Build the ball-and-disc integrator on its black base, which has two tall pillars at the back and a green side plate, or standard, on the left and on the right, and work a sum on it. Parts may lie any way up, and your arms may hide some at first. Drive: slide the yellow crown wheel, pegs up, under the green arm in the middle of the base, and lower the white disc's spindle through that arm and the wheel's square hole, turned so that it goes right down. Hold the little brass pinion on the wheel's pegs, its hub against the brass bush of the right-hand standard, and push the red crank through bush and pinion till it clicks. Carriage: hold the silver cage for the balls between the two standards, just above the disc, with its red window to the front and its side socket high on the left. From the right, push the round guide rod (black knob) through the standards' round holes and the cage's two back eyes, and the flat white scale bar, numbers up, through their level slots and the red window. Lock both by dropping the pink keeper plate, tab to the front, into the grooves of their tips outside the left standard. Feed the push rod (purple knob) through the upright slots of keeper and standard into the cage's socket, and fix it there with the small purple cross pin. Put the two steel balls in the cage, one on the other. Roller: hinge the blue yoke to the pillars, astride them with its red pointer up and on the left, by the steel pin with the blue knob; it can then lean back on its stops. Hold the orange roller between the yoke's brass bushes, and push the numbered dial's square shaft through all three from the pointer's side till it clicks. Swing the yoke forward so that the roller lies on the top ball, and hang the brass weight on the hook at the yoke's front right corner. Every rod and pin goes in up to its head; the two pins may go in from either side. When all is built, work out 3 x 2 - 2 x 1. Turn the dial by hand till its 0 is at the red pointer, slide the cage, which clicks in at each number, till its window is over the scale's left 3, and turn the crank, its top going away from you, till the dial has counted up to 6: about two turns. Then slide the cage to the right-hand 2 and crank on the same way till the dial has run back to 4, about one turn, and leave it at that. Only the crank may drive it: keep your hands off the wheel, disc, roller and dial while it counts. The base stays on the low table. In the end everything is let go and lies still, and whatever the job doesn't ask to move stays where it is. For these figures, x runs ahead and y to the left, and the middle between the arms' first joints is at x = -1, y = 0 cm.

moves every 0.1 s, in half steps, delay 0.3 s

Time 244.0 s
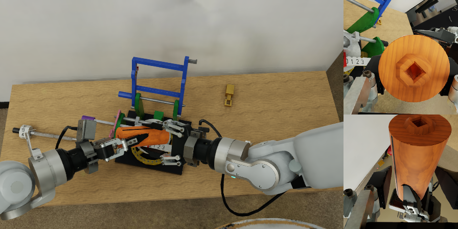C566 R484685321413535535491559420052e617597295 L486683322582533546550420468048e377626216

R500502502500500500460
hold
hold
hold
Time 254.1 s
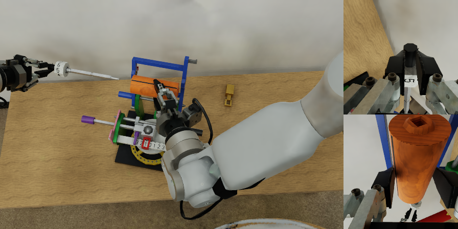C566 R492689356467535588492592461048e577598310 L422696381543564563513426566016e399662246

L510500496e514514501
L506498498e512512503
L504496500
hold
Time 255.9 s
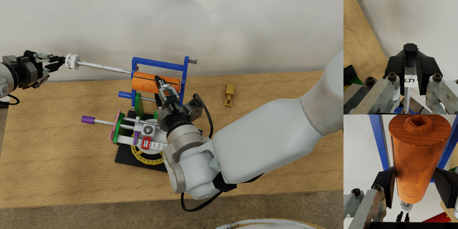C566 R492691360467535588492591460048e577598310 L428692381543561567513423563016e405669244

R503506512
R503506514
R503506512
R504506510
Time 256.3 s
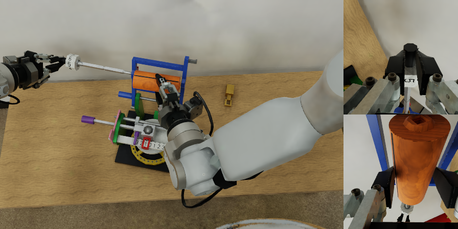C566 R493692362467535588492591460048e577598310 L428692381543561567513423563016e406670245

R503506512
R502506510
R501506512e510510500
R500500500
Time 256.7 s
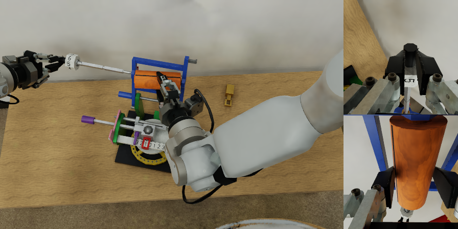C566 R493693364467535588492591460048e577598310 L428692381542561567513423563016e406670245

R500500500
hold
hold
hold
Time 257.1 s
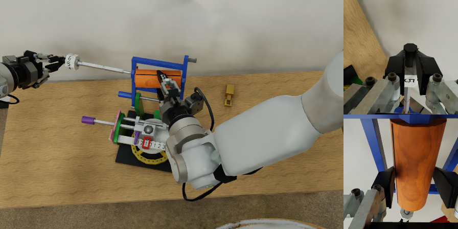C566 R493693365467535588492592461048e578599310 L428692381543561567513423563016e406670245

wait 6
R498496490
R495490480
R495492484
R495492484
R497490484
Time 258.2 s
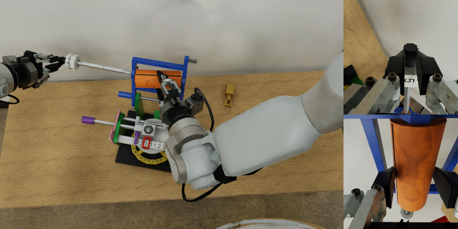C566 R493693364468535588492591460048e578600310 L428692381543561567513423563016e406670245

R495490482
R496492490
R498492492500512494490
R500490490501526486490
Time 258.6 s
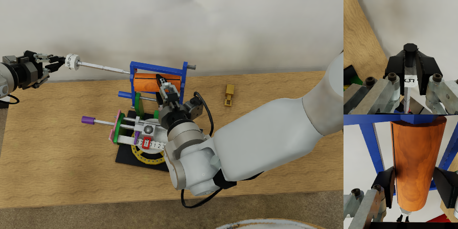C566 R493692361468536588492591460048e577600310 L428692381543561567513423563016e406670245

R495488486501530484490
R496488490501530486490e414496502
R496490498502516492490e438478499
R496488506
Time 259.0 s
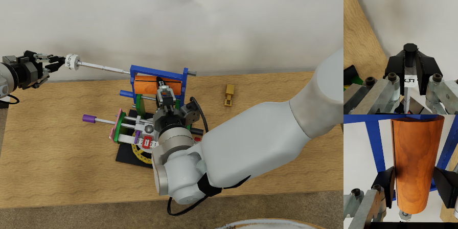C566 R494691358485538591494592460048e571602311 L428692381543561567513423563016e406670245

R502490508
R500492506
R500492504
R500492504
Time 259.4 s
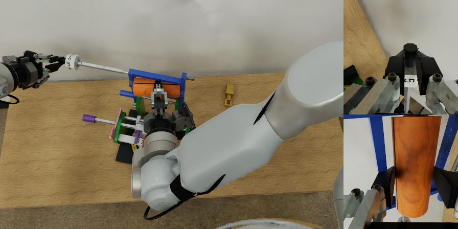C566 R493691357493539592494592460048e563603311 L428692381543561567513423563016e406670245

R500492504
R498494502
R498494502
R500494502
R500496502
R498496502
R498496502
R498496502
R500500504498494504490
R502504504494488506490
R502506502492486508490e518452495
R502506502492486508490e512448493
